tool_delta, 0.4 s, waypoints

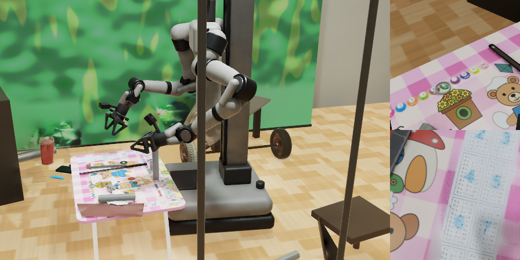R -395 718 1965, -49 82 -29, -52 0 86, 89. L -236 671 1665, -94 29 16, 20 10 97, 67. Base. Camera 857, 0 34 94, 100 0 0

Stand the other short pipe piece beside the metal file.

R498500502500499501500 L473491528485469508492 B500500500
